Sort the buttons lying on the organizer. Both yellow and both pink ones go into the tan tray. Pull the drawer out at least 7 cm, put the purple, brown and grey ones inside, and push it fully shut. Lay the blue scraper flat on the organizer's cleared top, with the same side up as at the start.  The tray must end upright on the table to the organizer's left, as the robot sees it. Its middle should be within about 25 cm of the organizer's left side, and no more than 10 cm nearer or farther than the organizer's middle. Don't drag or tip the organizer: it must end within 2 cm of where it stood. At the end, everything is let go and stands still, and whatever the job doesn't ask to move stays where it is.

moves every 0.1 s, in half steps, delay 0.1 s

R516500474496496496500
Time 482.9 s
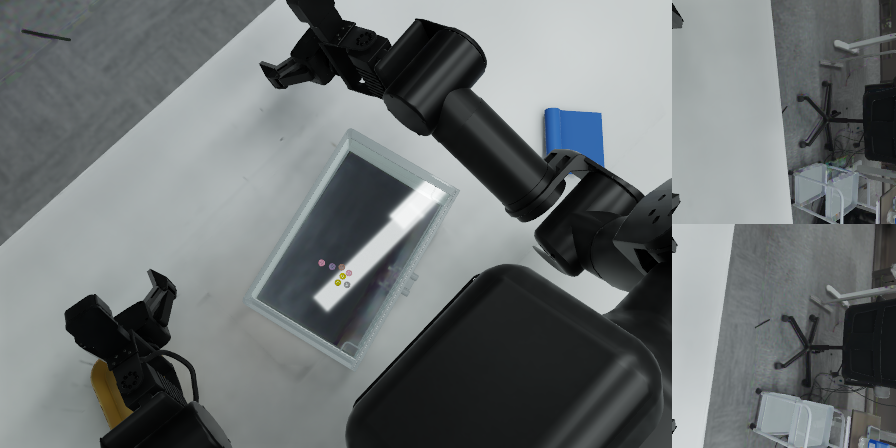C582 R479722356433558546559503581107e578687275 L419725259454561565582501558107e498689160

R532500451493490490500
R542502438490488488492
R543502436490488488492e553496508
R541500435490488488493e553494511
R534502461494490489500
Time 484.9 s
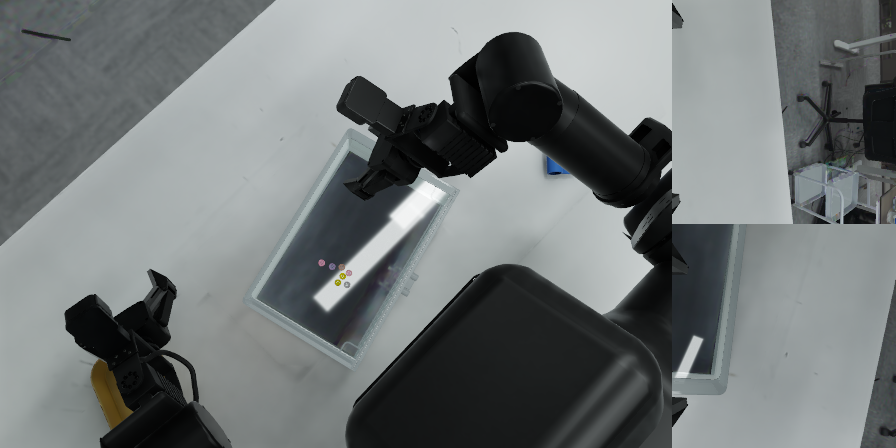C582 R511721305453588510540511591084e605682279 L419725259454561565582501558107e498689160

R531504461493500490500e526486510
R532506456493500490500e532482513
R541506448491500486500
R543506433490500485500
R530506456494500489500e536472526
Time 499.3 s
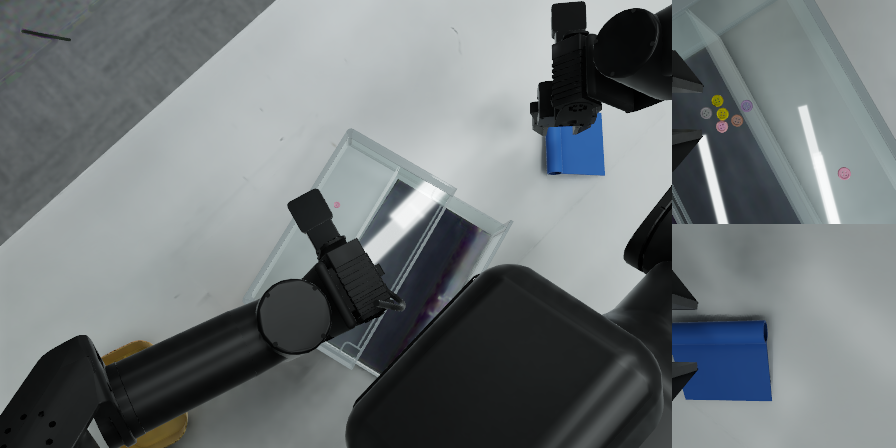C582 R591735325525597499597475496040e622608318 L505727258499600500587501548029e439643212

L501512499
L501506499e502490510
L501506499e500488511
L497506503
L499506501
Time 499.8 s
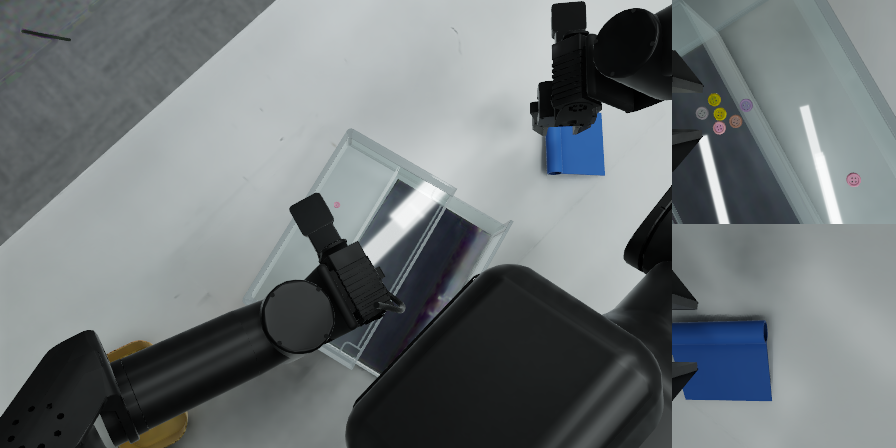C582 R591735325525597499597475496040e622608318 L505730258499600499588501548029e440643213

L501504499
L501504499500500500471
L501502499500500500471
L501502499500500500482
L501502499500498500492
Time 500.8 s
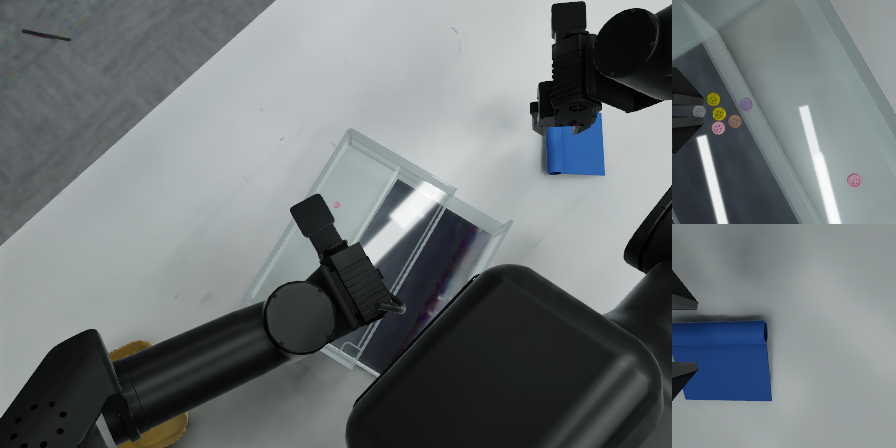C582 R591735325525597499597475496040e622608318 L506731257499600500587501549009e440643214

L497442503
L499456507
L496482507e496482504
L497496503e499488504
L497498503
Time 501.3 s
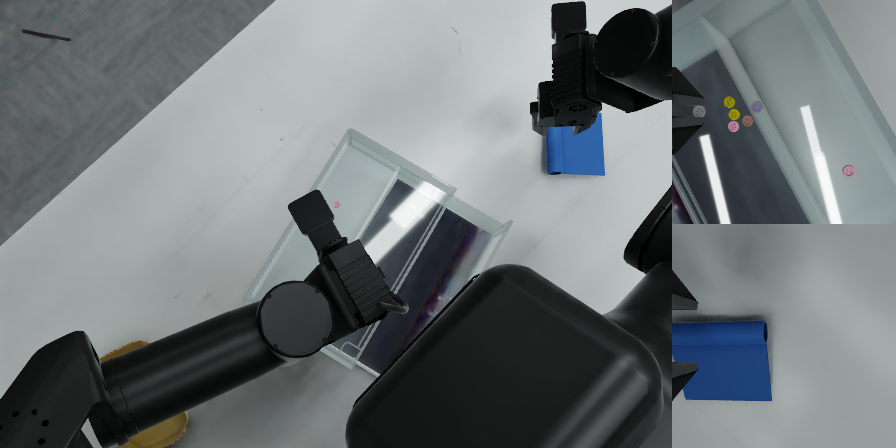C582 R591735325525597499597475496040e622608318 L506724257499600499587501549009e438640214

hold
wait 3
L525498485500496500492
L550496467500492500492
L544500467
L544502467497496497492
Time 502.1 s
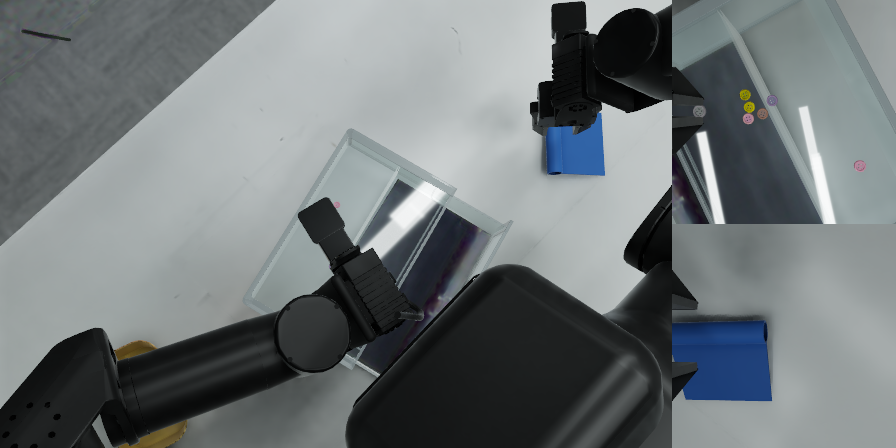C582 R591735325525597499597475496040e622608318 L510723255499600500586501552009e440642215

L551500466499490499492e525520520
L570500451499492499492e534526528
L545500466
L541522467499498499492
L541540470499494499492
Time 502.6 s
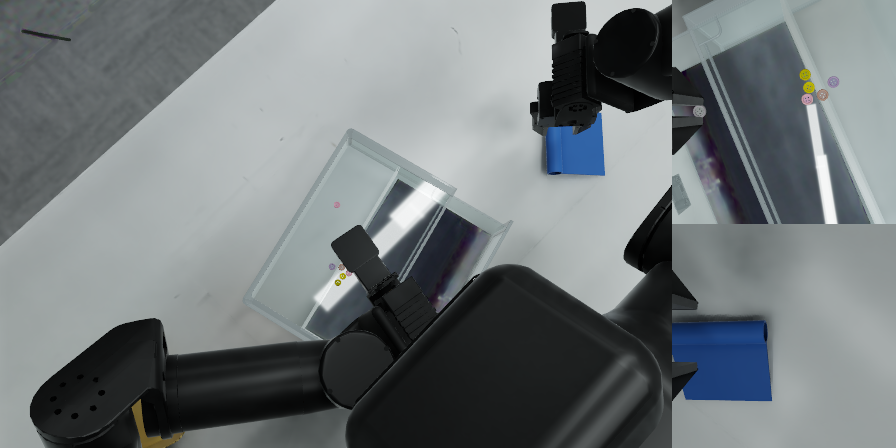C582 R591735325525597499597475496040e622608318 L521723247499600500582501557009e446647219

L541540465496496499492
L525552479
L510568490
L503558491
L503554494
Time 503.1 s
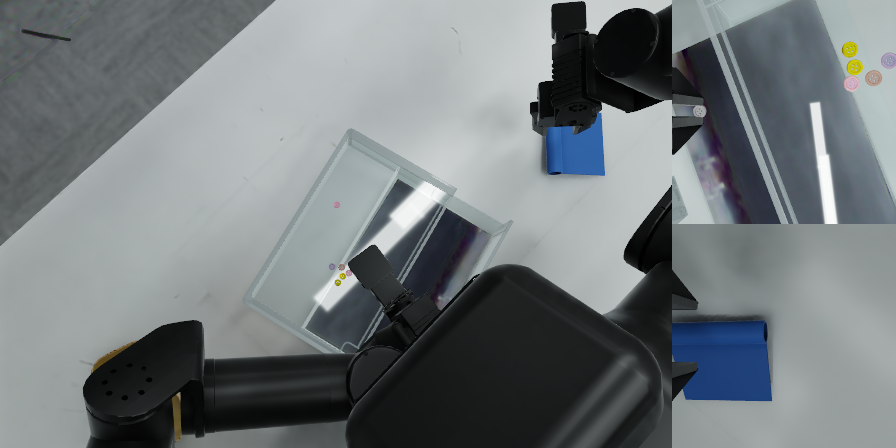C582 R591735325525597499597475496040e622608318 L527735243500600499580501560009e452655219

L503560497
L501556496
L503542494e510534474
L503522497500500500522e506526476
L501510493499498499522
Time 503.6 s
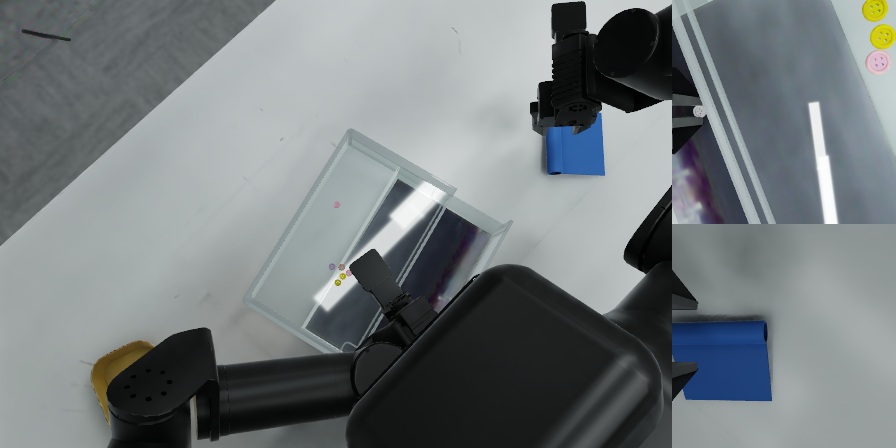C582 R591735325525597499597475496040e622608318 L527747243499600500581501559010e454661216

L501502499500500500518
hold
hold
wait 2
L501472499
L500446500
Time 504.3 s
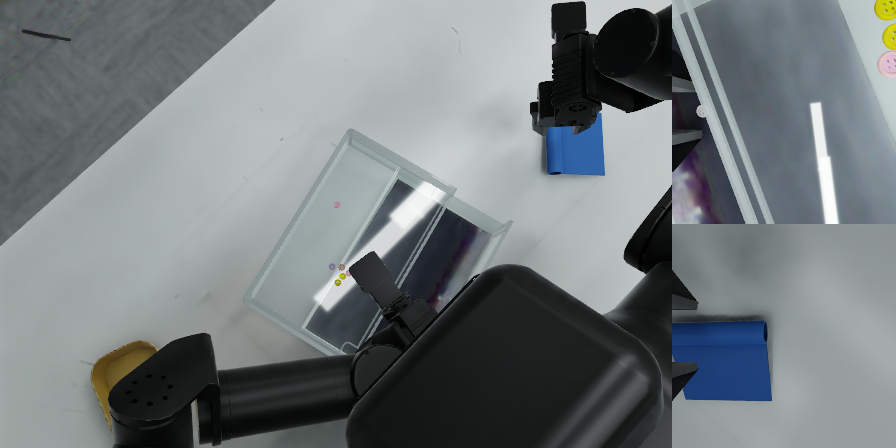C582 R591735325525597499597475496040e622608318 L528747242499600499580501559029e454661215

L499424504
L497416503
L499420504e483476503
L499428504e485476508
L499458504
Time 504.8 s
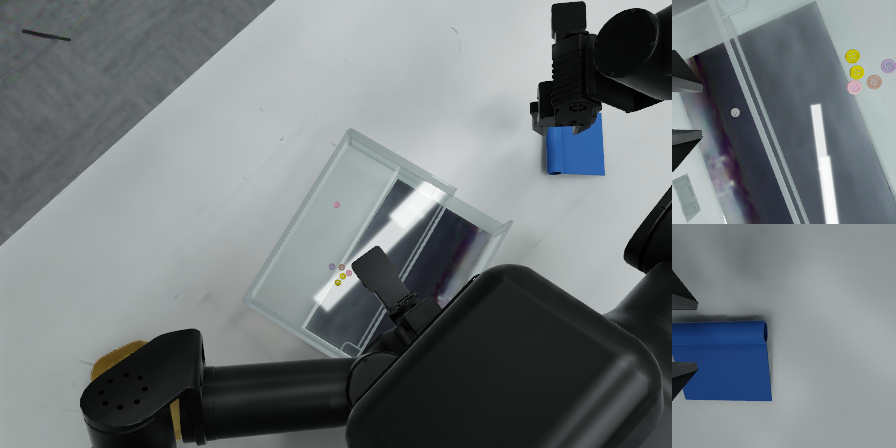C582 R591735325525597499597475496040e622608318 L528729242499600499580501559029e451657217

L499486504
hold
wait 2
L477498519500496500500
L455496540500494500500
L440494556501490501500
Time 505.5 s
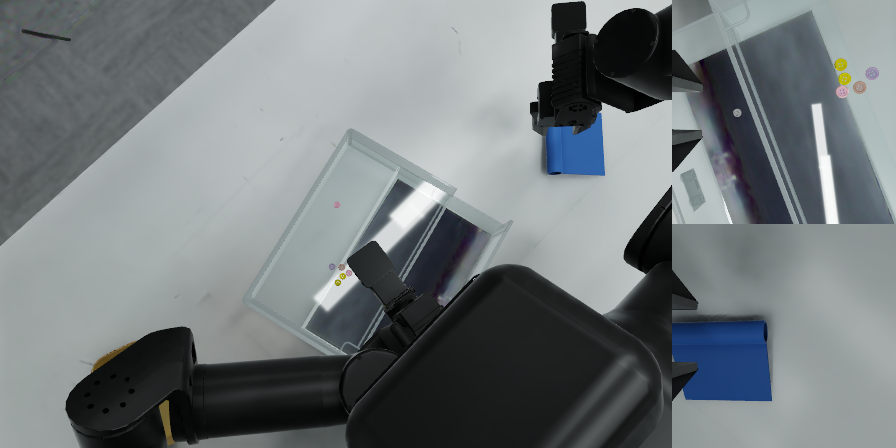C582 R591735325525597499597475496040e622608318 L525725244500600499580501560029e449654217

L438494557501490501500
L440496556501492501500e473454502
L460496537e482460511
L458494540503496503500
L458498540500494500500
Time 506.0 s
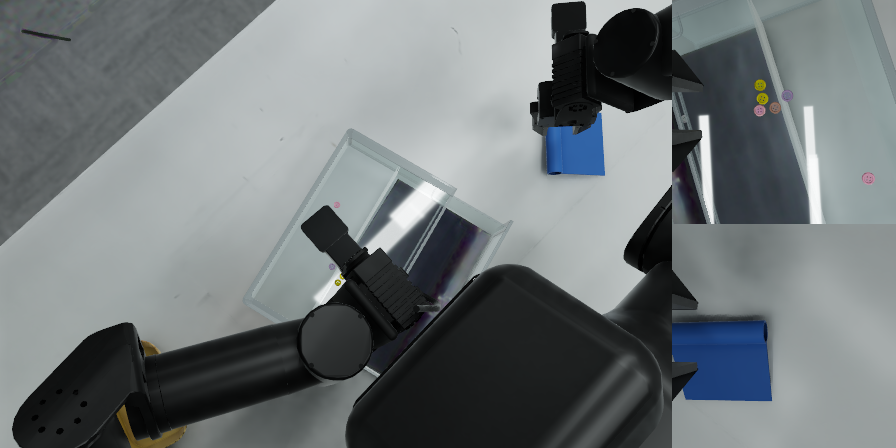C582 R591735325525597499597475496040e622608318 L513724255500600499576501565029e443646216

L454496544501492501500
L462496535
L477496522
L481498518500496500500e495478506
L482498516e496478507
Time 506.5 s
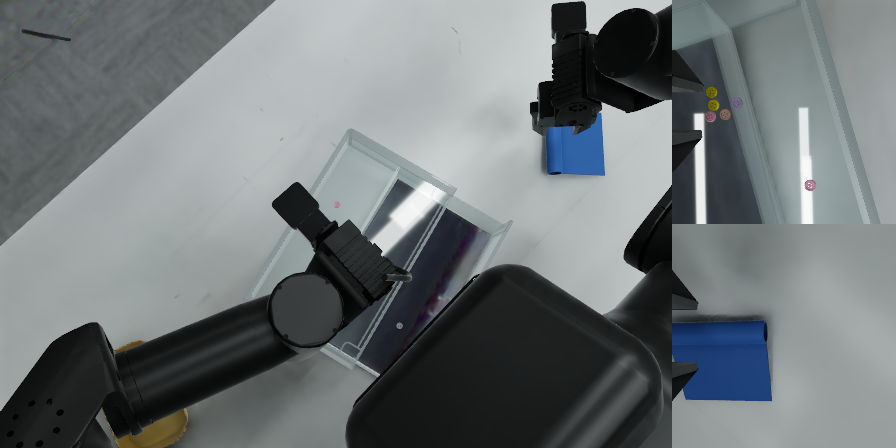C582 R591735325525597499597475496040e622608318 L505724263500600499574501568029e440642215

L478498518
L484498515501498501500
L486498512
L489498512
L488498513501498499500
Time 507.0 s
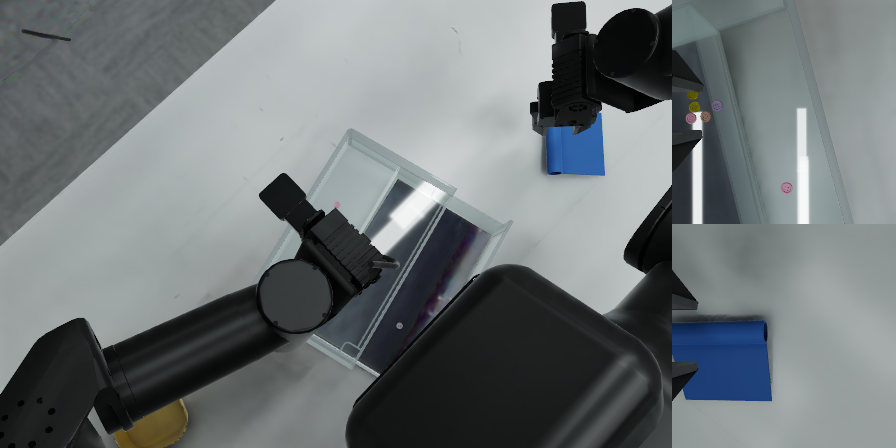C582 R591735325525597499597475496040e622608318 L502724266499600499573501569029e440639216

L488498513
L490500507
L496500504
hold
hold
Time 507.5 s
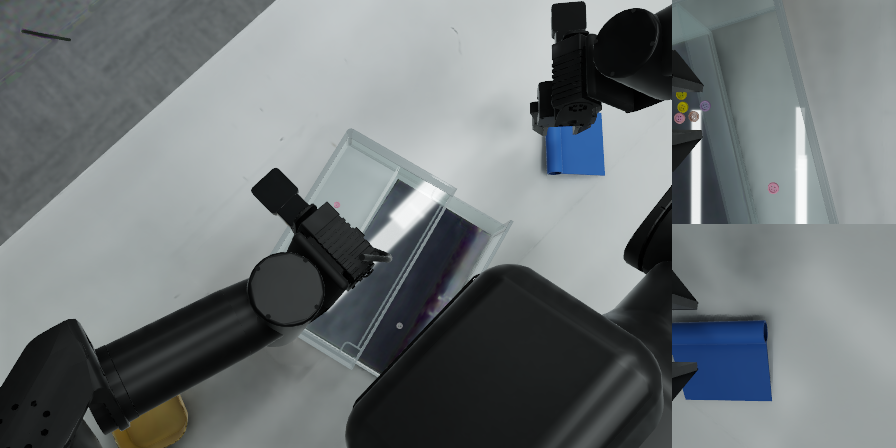C582 R591735325525597499597475496040e622608318 L500724268500600499572501569029e439639216

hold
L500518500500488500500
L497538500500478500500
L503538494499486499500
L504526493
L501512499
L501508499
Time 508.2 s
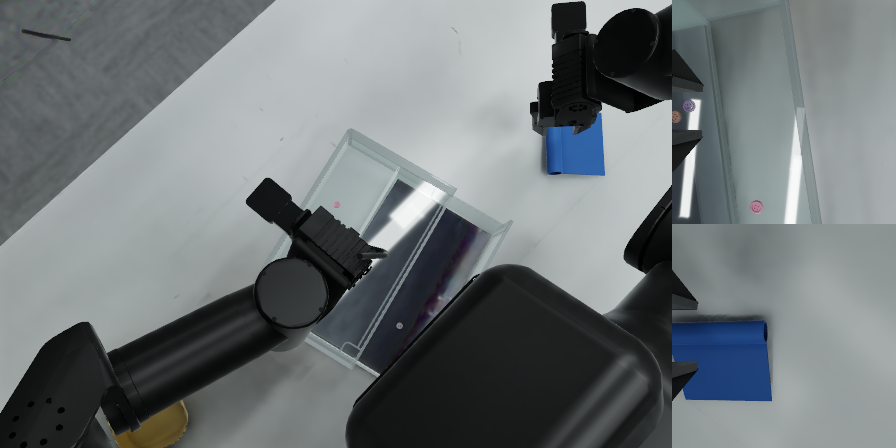C582 R591735325525597499597475496040e622608318 L499729268500600499565500576029e440642215

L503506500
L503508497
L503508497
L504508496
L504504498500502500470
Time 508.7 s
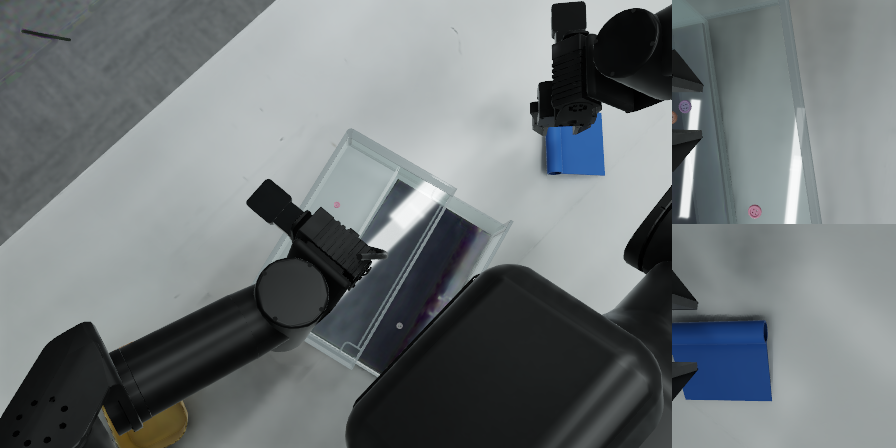C582 R591735325525597499597475496040e622608318 L499731268500600499565501576029e441643215

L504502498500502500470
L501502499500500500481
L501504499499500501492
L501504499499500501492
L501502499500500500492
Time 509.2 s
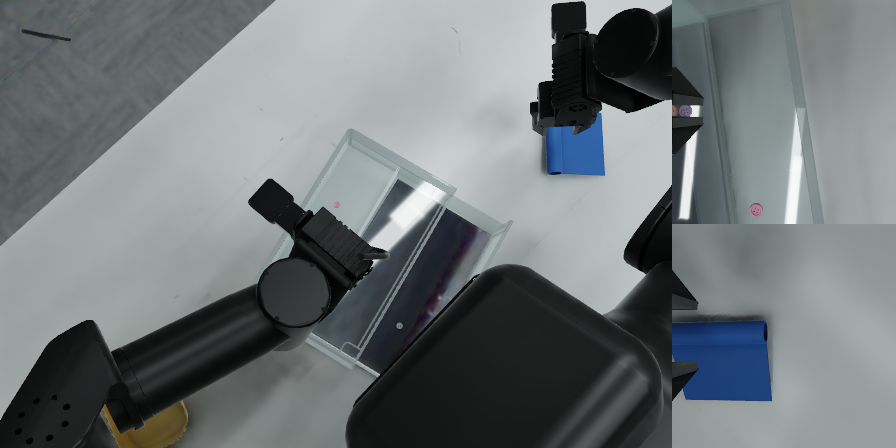C582 R591735325525597499597475496040e622608318 L499731268499600499565501576009e441643216

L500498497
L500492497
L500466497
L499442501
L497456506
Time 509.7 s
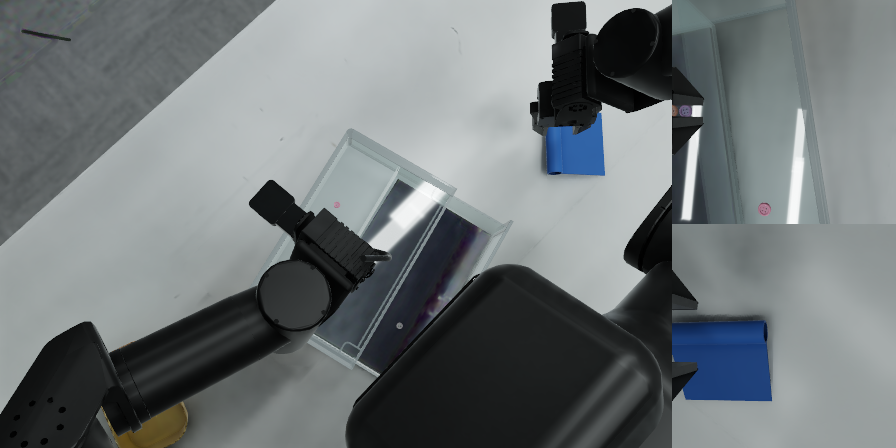C582 R591735325525597499597475496040e622608318 L500727267500600499565501576009e440642215

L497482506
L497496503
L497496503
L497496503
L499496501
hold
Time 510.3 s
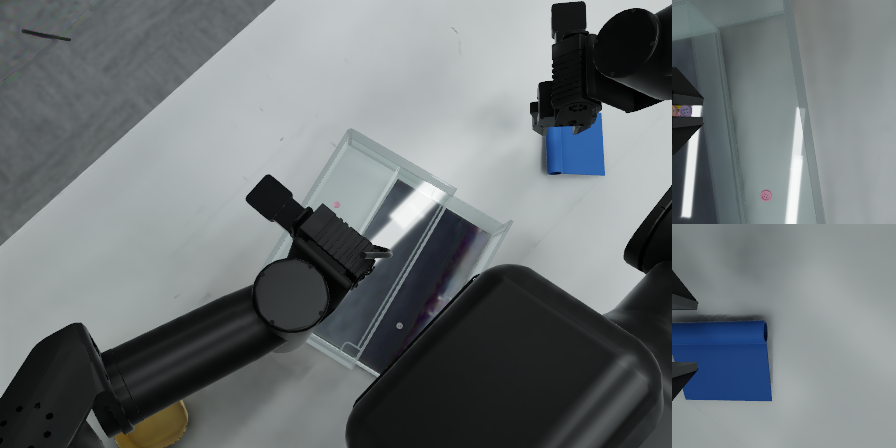C582 R591735325525597499597475496040e622608318 L500724268500600499565501576009e440640215

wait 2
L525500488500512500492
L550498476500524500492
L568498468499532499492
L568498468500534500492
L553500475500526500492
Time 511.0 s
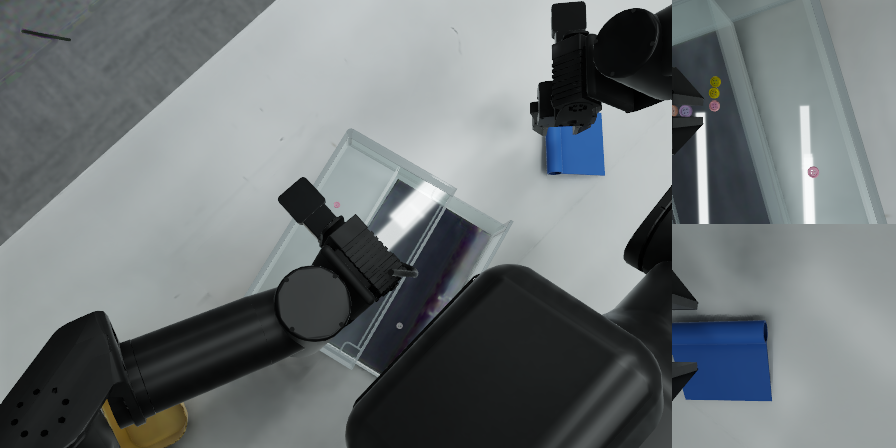C582 R591735325525597499597475496040e622608318 L509723263500600499577501564009e442640219

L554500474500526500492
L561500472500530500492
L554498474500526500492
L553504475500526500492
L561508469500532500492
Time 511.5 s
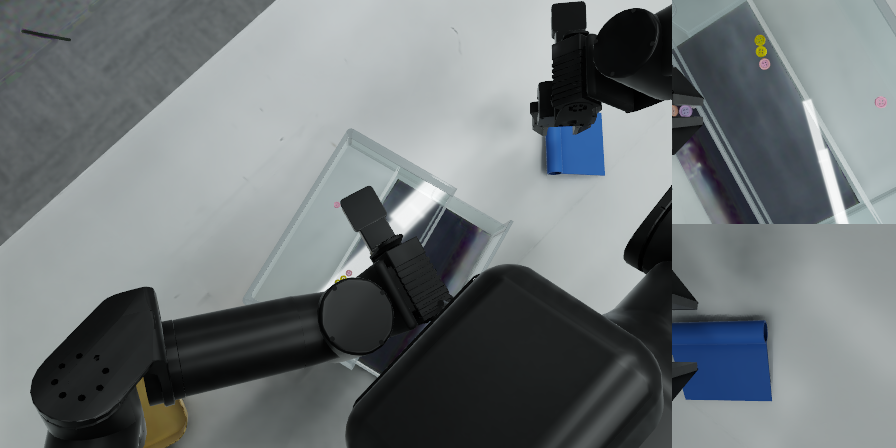C582 R591735325525597499597475496040e622608318 L522723258499600500589501545009e448641225

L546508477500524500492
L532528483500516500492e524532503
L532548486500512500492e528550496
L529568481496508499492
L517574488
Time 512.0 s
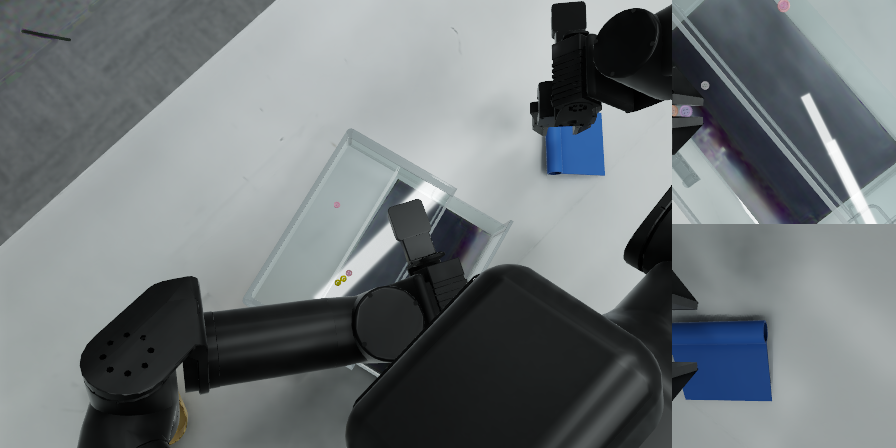C582 R591735325525597499597475496040e622608318 L532729254499600500596501529009e455647228

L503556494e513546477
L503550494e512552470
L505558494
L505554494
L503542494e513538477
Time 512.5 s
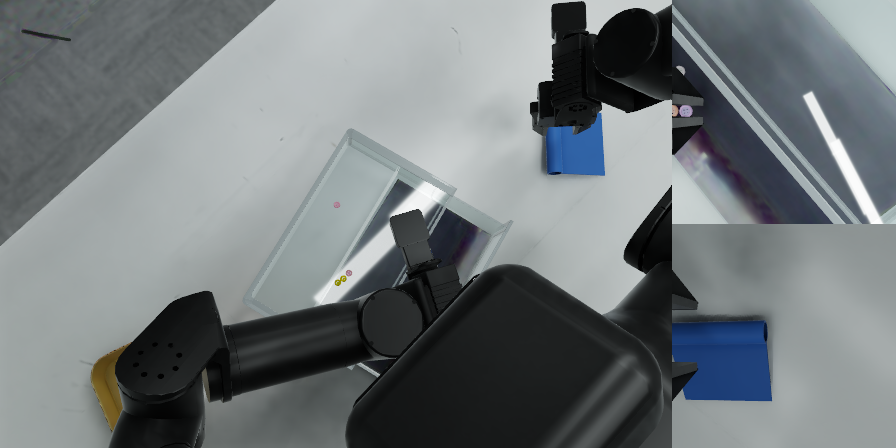C582 R591735325525597499597475496040e622608318 L533744253499600500596501529009e459657224

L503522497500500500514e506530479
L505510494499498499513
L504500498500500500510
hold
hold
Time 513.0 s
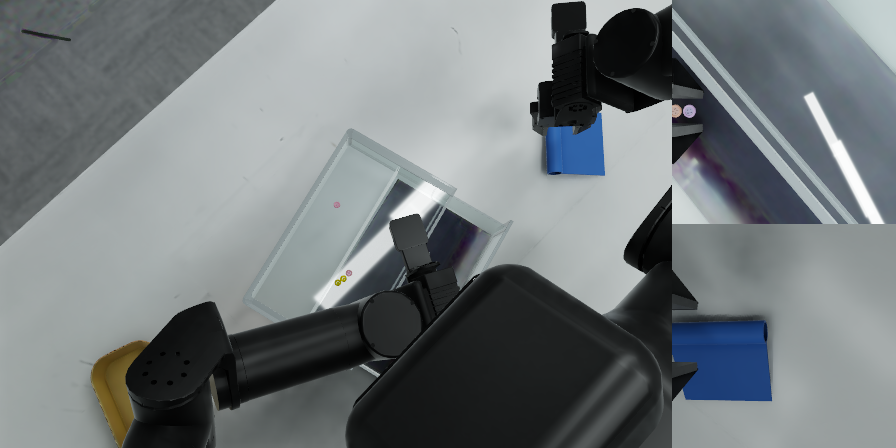C582 R591735325525597499597475496040e622608318 L533748252499600499596501529020e460660222

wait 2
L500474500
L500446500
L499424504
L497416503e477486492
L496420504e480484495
